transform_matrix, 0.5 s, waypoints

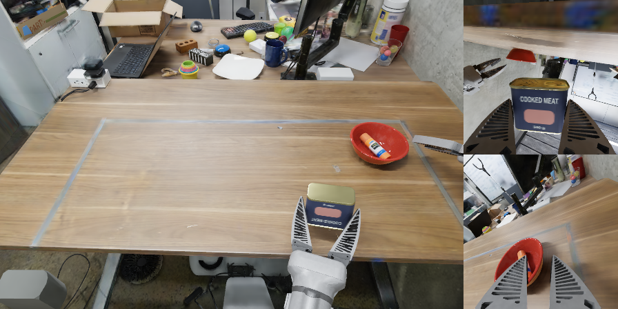R 701 -265 90, 79 35 -50, 8 -87 -48, 46. L 472 51 112, 94 -33 13, 35 93 -14, 105. Camera 145 244 632, 68 2 -73, 2 -100 -1
right matrix: 0.604 0.081 0.793 0.701 -0.342 -0.872 0.350 -0.265 0.720 -0.482 -0.499 0.090; gripper: 0.046
left matrix: 0.070 0.347 0.935 0.472 -0.179 0.927 -0.330 0.051 -0.981 -0.144 0.127 0.112; gripper: 0.105

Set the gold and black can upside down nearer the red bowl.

right matrix: 0.606 0.079 0.792 0.700 -0.344 -0.871 0.350 -0.267 0.718 -0.484 -0.500 0.089; gripper: 0.047
left matrix: 0.145 0.327 0.934 0.474 -0.071 0.945 -0.320 0.041 -0.987 -0.020 0.160 0.061; gripper: 0.064
